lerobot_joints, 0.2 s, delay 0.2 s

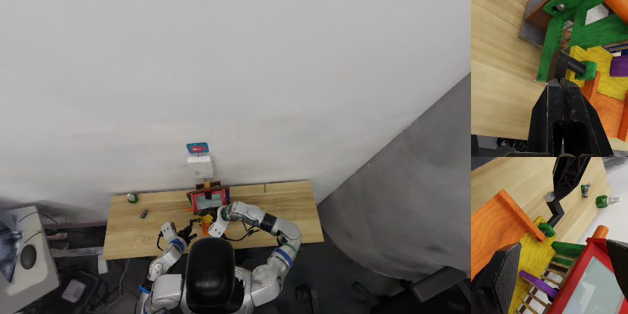R joints -67 -44 62 -10 -6 -9 45, 237 53 202, -1 73 -69, 43 62 65, 64. L joints 11 26 6 -45 -96 41 52, 212 126 155, 66 -26 -71, 29 -78 55, 0. Camera 30 -40 1205, 43 -2 -90, -1 -100 2
{"right_j1.pos": -66.9, "right_j2.pos": -44.4, "right_j3.pos": 61.6, "right_j4.pos": -10.0, "right_j5.pos": -5.6, "right_j6.pos": -8.6, "right_j7.pos": 45.3, "right_grip.pos": 79, "left_j1.pos": 10.8, "left_j2.pos": 26.3, "left_j3.pos": 5.7, "left_j4.pos": -45.3, "left_j5.pos": -95.6, "left_j6.pos": 40.7, "left_j7.pos": 51.8, "left_grip.pos": 0}

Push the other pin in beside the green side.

{"right_j1.pos": -66.9, "right_j2.pos": -44.4, "right_j3.pos": 61.6, "right_j4.pos": -10.0, "right_j5.pos": -5.6, "right_j6.pos": -8.6, "right_j7.pos": 45.3, "right_grip.pos": 79, "left_j1.pos": 12.1, "left_j2.pos": 24.6, "left_j3.pos": 3.7, "left_j4.pos": -43.8, "left_j5.pos": -90.2, "left_j6.pos": 40.9, "left_j7.pos": 47.5, "left_grip.pos": 0}
